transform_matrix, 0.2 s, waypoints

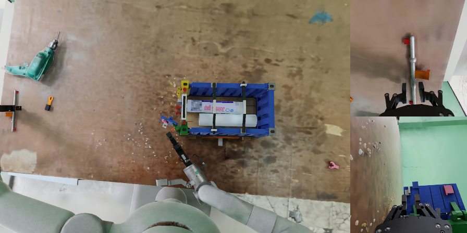R 312 61 69, 74 68 0, 0 0 100, 16. L 323 713 26, 16 3 -99, -16 99 1, 23. Camera 265 32 1150, 12 2 -99, 16 -99 0
right matrix: -0.675 0.005 0.737 0.312 0.737 -0.005 0.675 0.061 0.007 1.000 0.000 0.069; gripper: 0.016
left matrix: -0.974 -0.158 0.161 0.323 -0.155 0.987 0.032 0.713 -0.164 0.006 -0.987 0.026; gripper: 0.023

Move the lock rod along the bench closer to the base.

right matrix: -0.675 0.005 0.738 0.312 0.738 -0.004 0.675 0.061 0.006 1.000 -0.001 0.069
left matrix: -0.974 -0.158 0.159 0.324 -0.154 0.987 0.037 0.716 -0.163 0.012 -0.987 0.021; gripper: 0.024
